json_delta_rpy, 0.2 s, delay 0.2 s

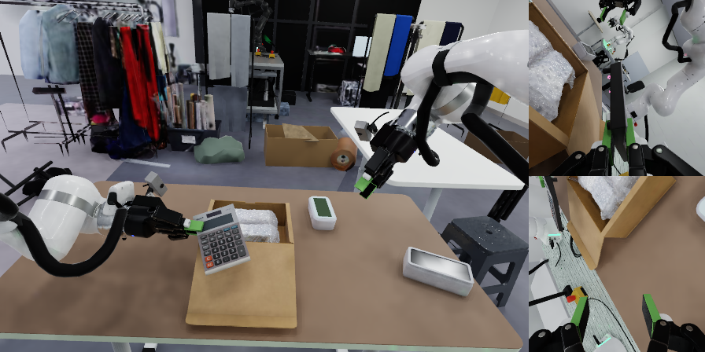R 512 -252 218, -36 58 -73, 58 -47 -67, 65. L 430 136 145, -16 -99 3, -43 10 90, 17. Camera -104 6 588, 87 -2 -48, 0 -100 5

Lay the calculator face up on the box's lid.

{"right": {"position": {"x": -5.1, "y": -23.2, "z": -14.0}, "rotation": {"roll": -4.2, "pitch": -3.9, "yaw": 2.8}, "grip": 0.80}, "left": {"position": {"x": -10.7, "y": 7.2, "z": -10.2}, "rotation": {"roll": 2.0, "pitch": -2.4, "yaw": -2.4}, "grip": 0.00}}
